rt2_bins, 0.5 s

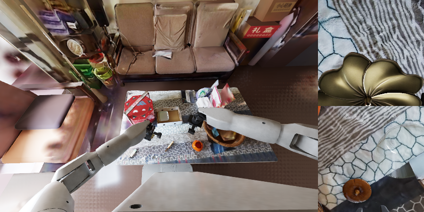R 442 -199 213, 1 0 -100, 50 86 1, 14. L 399 154 113, -1 2 -100, -93 37 2, 79. Base. Camera 158 59 991, 52 1 -86, -1 -100 -2

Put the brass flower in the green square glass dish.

0 128 128 128 128 128 128 212 160 93 127 127 128 114 50 128 128 128
